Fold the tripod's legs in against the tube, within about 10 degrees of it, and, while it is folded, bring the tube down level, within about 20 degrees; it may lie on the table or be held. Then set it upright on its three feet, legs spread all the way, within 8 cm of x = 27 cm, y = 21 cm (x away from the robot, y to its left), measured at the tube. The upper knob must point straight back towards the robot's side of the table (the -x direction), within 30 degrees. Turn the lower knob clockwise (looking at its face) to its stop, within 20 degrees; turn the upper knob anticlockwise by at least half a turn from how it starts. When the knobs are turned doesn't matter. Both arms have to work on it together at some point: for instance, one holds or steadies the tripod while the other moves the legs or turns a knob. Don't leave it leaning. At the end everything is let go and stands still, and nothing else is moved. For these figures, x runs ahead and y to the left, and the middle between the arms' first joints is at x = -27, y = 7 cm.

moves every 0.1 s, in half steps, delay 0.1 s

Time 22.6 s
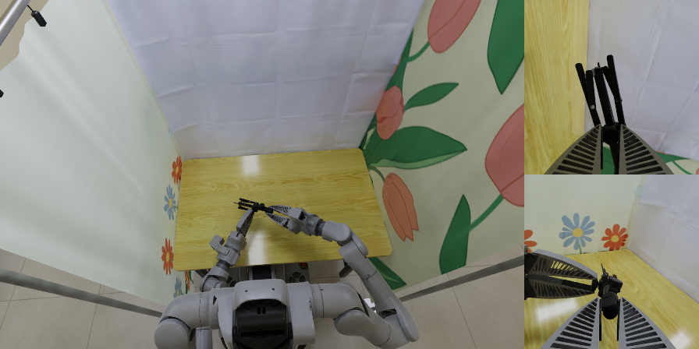C559 R498780374422541547544482588022e594767258 L479786375540506591492401510020e434764215

R504518495509504523490 L510496493527506557490
R502514496508502519490 L510496493522506546490
R502510499505502514490 L508496494514504531490
R502508499506502513490 L509496496516504533490
R502510499507502514490 L509496496521504541490
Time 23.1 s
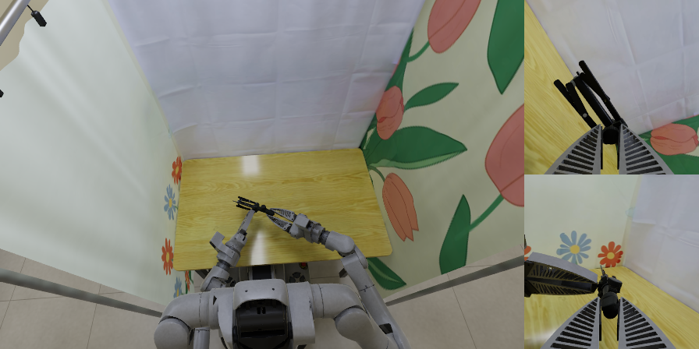C559 R499783374417522551549484586022e586768245 L480786375540506591542410488020e427764215

R502510499506500515490 L509496496521506544490
R500508500505500514490 L508496494519506538490
R499500503503502508490 L508492497511504519490
L508492497
L508494497
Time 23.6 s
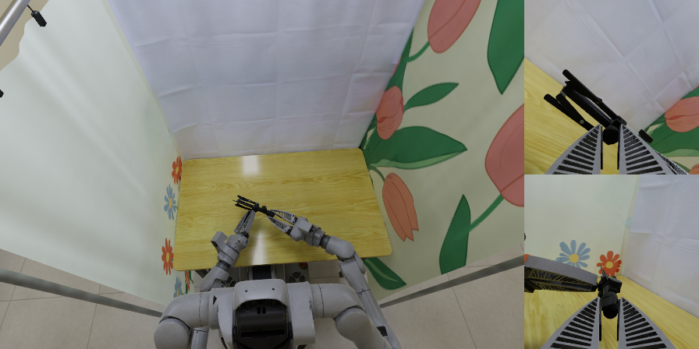C559 R499785373416514552550485585022e582770243 L480786375541506591563426477020e422763217

L508496497
L508496497
L508496497
L508496497
L508496497
L508496497518504536490
L508496497535506575490
L508494497540506586490
L508494497540506586490
L506496498541508588490
